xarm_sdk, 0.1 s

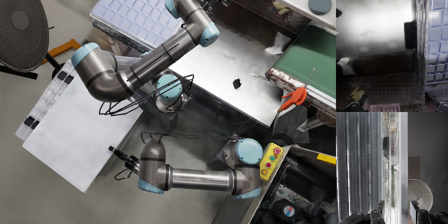R -397 315 -105, -10 99 -5, -3 4 100, 45. L 382 292 437, 49 1 -87, -1 100 1, 88. Camera -326 -33 1478, 18 15 -97, 64 -77 0
right.set_servo_cartesian([-396.7, 315.3, -104.6, 92.7, 1.6, -174.2])
right.set_gripper_position(441)
left.set_servo_cartesian([382.3, 292.0, 436.9, 179.6, 29.6, -179.3])
left.set_gripper_position(850)

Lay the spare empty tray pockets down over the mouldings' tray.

right.set_servo_cartesian([-395.7, 317.3, -104.7, 92.8, 1.6, -174.2])
right.set_gripper_position(50)
